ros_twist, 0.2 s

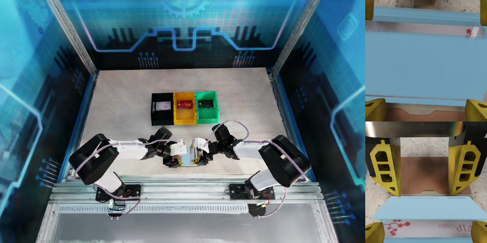R 170 -42 50, -4 86 -51, 100 4 -1, 65. L 166 22 17, 1 -67 -74, -100 -6 4, 59. Camera -166 0 942, 50 1 -86, 0 -100 -1

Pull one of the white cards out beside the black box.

right_twist: {linear: {x: -0.003, y: -0.004, z: -0.023}, angular: {x: -0.03, y: 0.07, z: 0.02}}
right_gripper: {position: 0.066}
left_twist: {linear: {x: 0.002, y: 0.001, z: 0.000}, angular: {x: 0.00, y: 0.00, z: 0.00}}
left_gripper: {position: 0.060}
